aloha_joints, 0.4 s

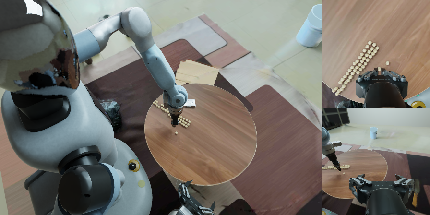R joints -110 77 71 136 18 -33 -38, 307 -323 266, 79 23 -57, 27 -96 -1, 104. L joints -32 -80 110 -82 -145 29 -29, 426 53 32, 0 0 -100, -50 -87 0, 10. Camera 83 -387 1152, 26 44 -86, 86 -51 0
[-0.556, -1.403, 1.922, -1.432, -2.533, 0.513, -0.511, 0.10, -1.920, 1.343, 1.241, 2.375, 0.322, -0.576, -0.665, 1.00]

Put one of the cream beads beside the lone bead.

[-0.530, -1.395, 1.900, -1.418, -2.513, 0.521, -0.521, 0.04, -1.920, 1.343, 1.241, 2.375, 0.322, -0.576, -0.665, 1.00]
